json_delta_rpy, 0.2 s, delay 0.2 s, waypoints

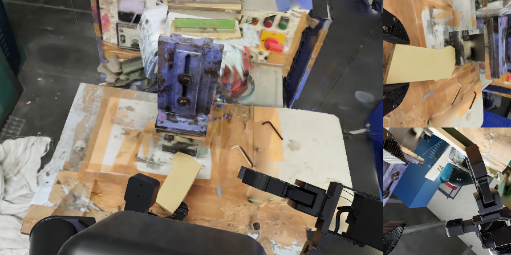R 385 -95 208, 17 98 10, -57 2 82, 88. L 364 44 68, 76 -24 -60, -25 -97 7, 60. Camera -6 -10 841, 60 3 -80, 15 -99 7

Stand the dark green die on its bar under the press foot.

{"right": {"position": {"x": -0.1, "y": 0.0, "z": -0.4}, "rotation": {"roll": 0.3, "pitch": 0.2, "yaw": -0.1}, "grip": 0.85}, "left": {"position": {"x": -0.7, "y": -6.1, "z": -21.1}, "rotation": {"roll": 1.7, "pitch": -2.8, "yaw": 10.1}, "grip": 0.43}}
